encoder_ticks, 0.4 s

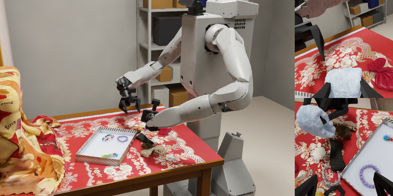R joints -25 -38 46 100 -14 -17 58, 486 18 149, -6 85 -53, 99 10 6, 79. L joints 42 61 -76 -96 44 -36 60, 418 123 163, -28 -94 -18, -91 32 -28, 31. Camera 1008 1700 875, -32 -88 -34, -94 34 0
1764,1621,2572,3187,1884,1857,2705,79,2530,2738,1180,957,2550,1640,2729,31

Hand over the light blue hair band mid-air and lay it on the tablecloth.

1857,1615,2496,3216,1804,1911,2680,80,2463,2699,1228,984,2699,1643,2719,0
